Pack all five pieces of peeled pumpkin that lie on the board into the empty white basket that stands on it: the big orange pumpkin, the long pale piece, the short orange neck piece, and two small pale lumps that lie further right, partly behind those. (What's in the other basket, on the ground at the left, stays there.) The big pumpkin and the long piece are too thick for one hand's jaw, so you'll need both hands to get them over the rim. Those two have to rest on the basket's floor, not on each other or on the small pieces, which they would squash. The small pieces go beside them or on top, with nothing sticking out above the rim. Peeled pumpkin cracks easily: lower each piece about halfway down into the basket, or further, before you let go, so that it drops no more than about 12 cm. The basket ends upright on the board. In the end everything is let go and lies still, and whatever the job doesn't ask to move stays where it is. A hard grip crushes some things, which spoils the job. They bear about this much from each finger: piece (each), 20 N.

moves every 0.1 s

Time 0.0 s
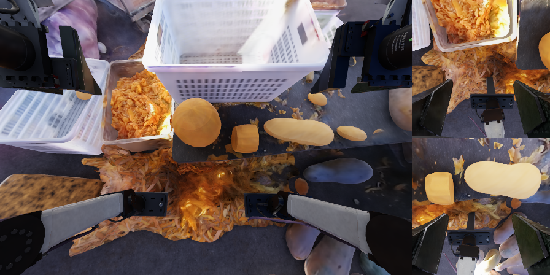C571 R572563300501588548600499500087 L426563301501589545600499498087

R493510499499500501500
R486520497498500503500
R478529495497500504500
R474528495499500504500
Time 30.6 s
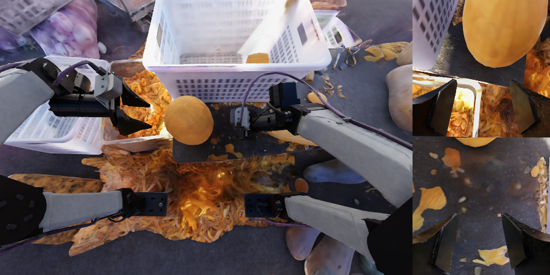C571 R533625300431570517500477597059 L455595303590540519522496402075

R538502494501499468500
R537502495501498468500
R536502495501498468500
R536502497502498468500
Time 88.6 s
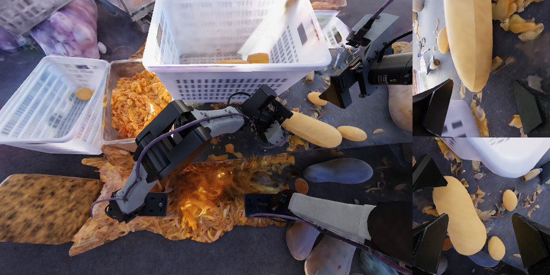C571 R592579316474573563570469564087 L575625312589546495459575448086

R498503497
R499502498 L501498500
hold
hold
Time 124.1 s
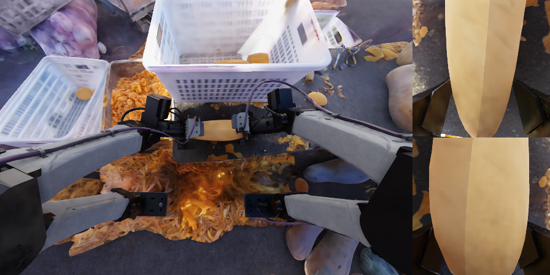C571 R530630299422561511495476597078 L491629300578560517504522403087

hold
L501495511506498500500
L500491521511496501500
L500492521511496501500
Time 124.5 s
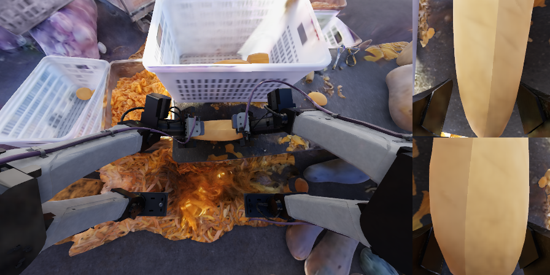C571 R530630299422561511495476597078 L491628302578559520505526404087

L500493519510496501500
L500492521512496501500
L501493520512497501500
L502494518512498500500
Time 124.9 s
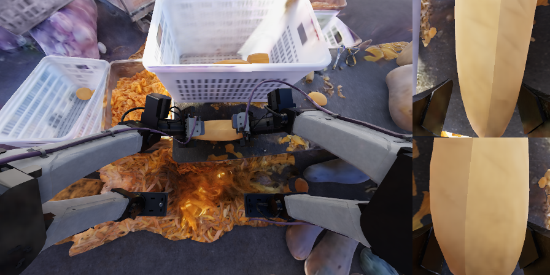C571 R530629299422561511495476597078 L491628303578559521505528404087

R501501502 L503495515510499499500
R501501502 L503496513508500499500
L503497510506500499500
L503498508505501499500
L503499505504502499500
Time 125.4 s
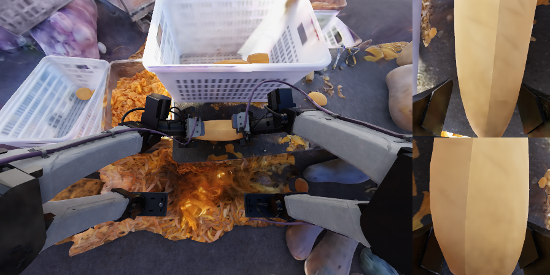C571 R530629299422561511496476597078 L491628303578559522505529404087

L503501503502503499500
L503501502502502499500
L504502499500503498500
L504503495498503498500
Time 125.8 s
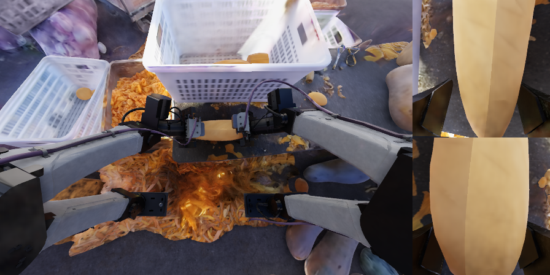C571 R530629299422561511496476597078 L491628303578559521504530405087

L503504495497503498500
L503504495497503498500
L503504495497502498500
L503504496497502499500
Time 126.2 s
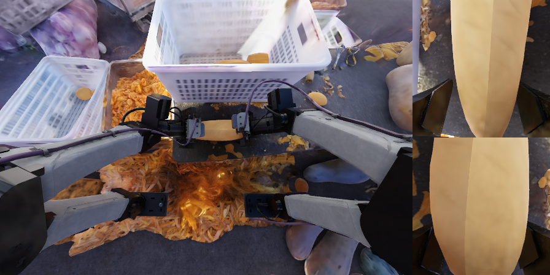C571 R530629299422561511495476597078 L492628302579558520503530405087

L503504496497502499500
L502504496497501499500
L502503497
L501501498
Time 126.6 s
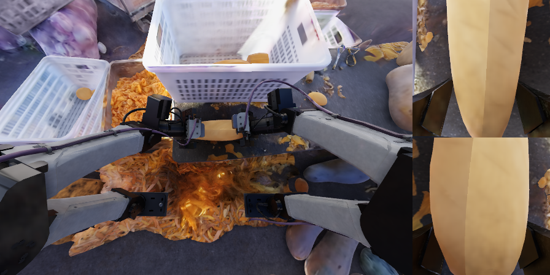C571 R530629299422561511495476597078 L492629302579558518502528404087

hold
hold
hold
hold
L500501500500500500494
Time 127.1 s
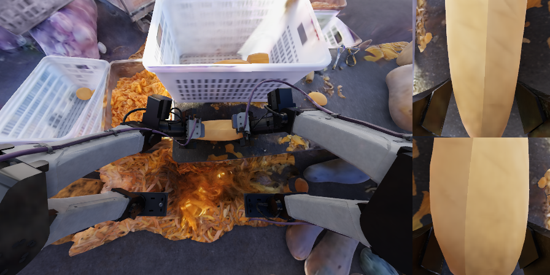C571 R530629299422561511495476597078 L492629302580558518502528404086

L500501500500500500494
L500501500500500500488
L500500500500500500488
L500500500500500500488
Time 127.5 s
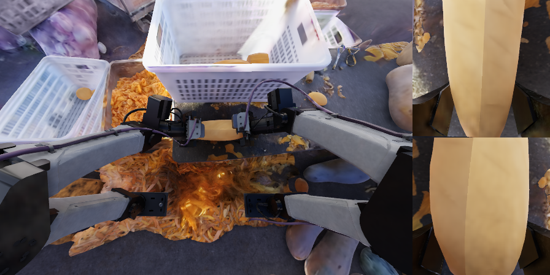C571 R530629299421561511495476597078 L492629301580558517501527404073

L500500502501500500488
L500499503502499500488
L500500502502499500494
R498502494497499501500 L503495504503501499494
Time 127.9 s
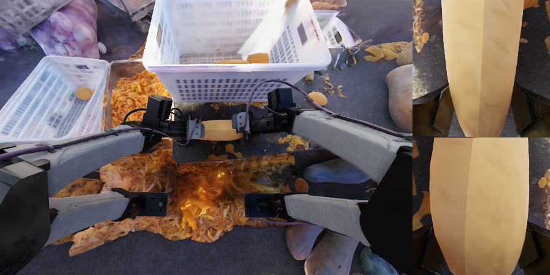C571 R530629299421561511495476597078 L492629301580558517501526403071

R496503487493499502500 L506491505504502497494
R494500489495498503500 L509485507507503495504
R492497491496498504500 L512479510509504493500
R491494494498498505500 L513476512510504492500
R491491497500497506500 L514472514512504492500
R490487499502497506500 L514470514513504492500
R489483501504497507500 L514468515514504491500
R490482502505497507500 L513468515514504492500
R490481502505497506500 L512469514513503492500
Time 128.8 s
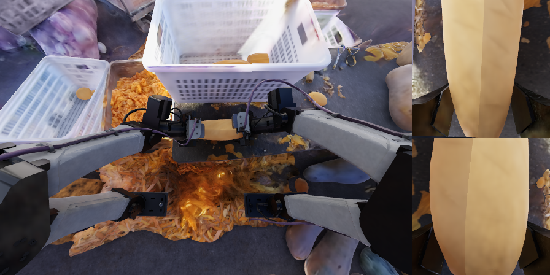C571 R530629300421561511495475597078 L492629301580558517501527404071

R491480501505497506500 L511468512513503493500
R492479501506498505500 L510468511513503494500
R493476501508498505500 L509466510514502494500
R494474501509498504500 L508464509514502495500
R494470501511498504500 L507462509515501495500
R495469501511498503500 L506461508515501495500
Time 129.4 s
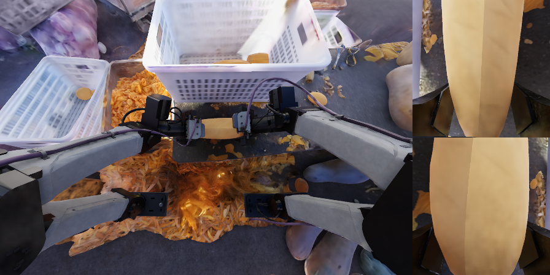C571 R530627301421560514495471595078 L492627302579557521502532405071

R496470499510499502500 L504464505514501496500
R497472498509499502500 L503468502512501498500
R498473496509500501500 L502469501511501498500
R499473496509500501500 L500471500510500499500
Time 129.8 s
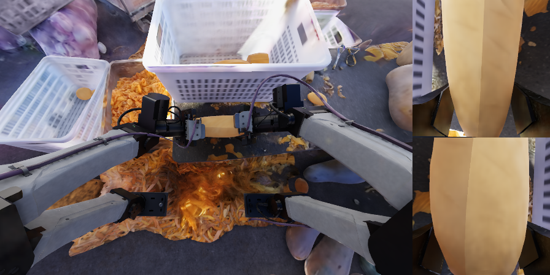C571 R530622302422560518494465593078 L492622303579556525502538408071

R499473495509500501500 L499471498510500499500
R499474494509500500500 L498472497510500500500
R499479495507500501500 L498478497508500500500
R500484496506500501500 L498483499506500500500
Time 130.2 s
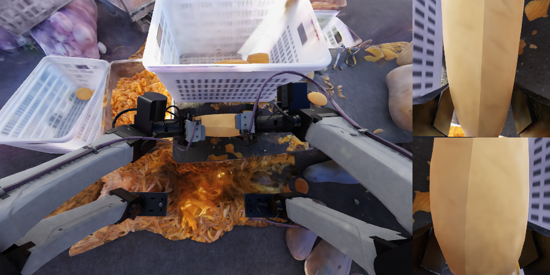C571 R530618301422559520494460591078 L492618302579554528503542410071

R499488496504500501500 L498487499505500500500
R499489497504500501500 L498487500505500500500
R499489497504500501500 L498487500505500500500
R499489497504500501500 L498487500505500500500
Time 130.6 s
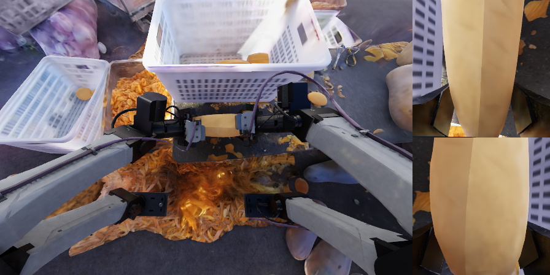C571 R530617301422559521494459591078 L492617302579554528503543410071

R499490498504500501500 L498488501505500500500
R500494499 L499492501504501500500
R499498499 L500497501
hold
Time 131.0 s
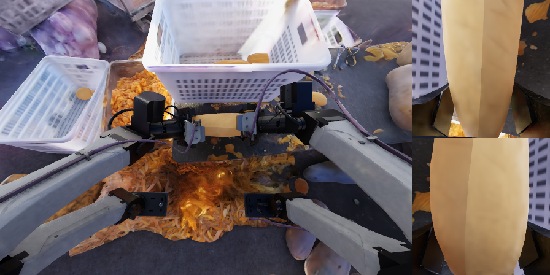C571 R530615300422558522494457590078 L492615301579553529502546411071

hold
L500499502
L500498502
L500498502
L500498502
R497494499502499502500 L505484506507501497500
R494488497504497503500 L511470509511501495500
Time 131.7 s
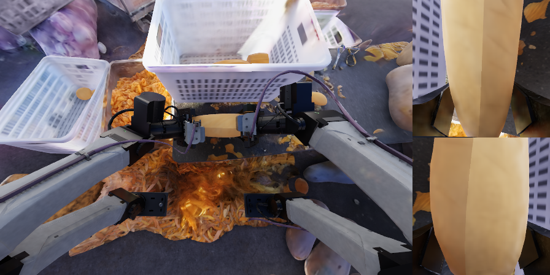C571 R530615300422558523494456590078 L492615301579554529502546411071

R491484496506496505500 L516456512516502493500
R491487496504496505500 L514460513515501493500
R491478498507495505500 L514452512516501493500
R491468500511495506500 L515442511519501493500
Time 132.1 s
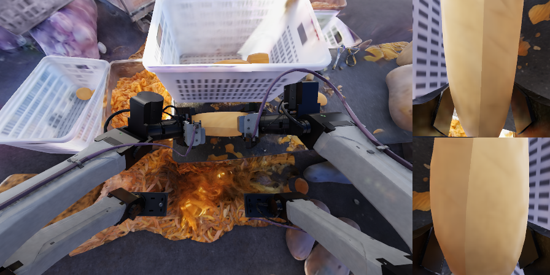C571 R530611300421556526493451587078 L492610301579552533502552414071

R491451502516495506500 L514426511523501494500
R492438506520495506500 L514413513526501494500
R492449507515495506500 L514424514522502494500
R493442512516495505500 L513420518521501494500
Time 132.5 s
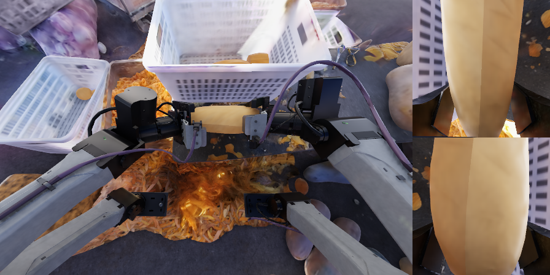C571 R530599301420551533494439579078 L492598301577549540501563422071

R495436515516495505500 L512415518520501495500
R494445512513495504500 L512424515518501494500
R495435517515495504500 L511417519519501494500
R495432519514495504500 L510415520518501495500
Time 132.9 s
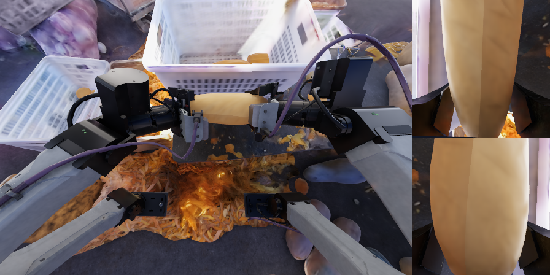C571 R531586304420547537495433574078 L493585304576546545501569427071

R495444516511495504500 L510427517515501495500
R496441524511495503500 L509426524515500495500
R496444529508496502500 L509431529512500496500
R497441540507498501500 L509429539509500497500
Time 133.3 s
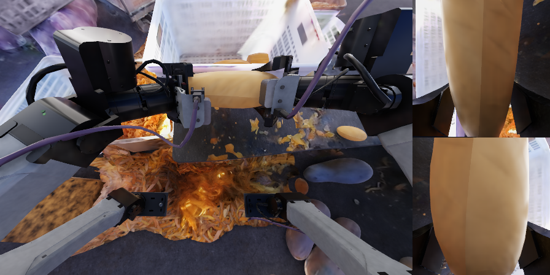C571 R531571310419544539494428570078 L493569309575544549502573432071

R497436547509500501500 L509426546511501498500
R497444548509500500500 L509435547510502498500
R497455547508501499500 L509447545509503497500
R497465543506501499500 L509459540507503497500
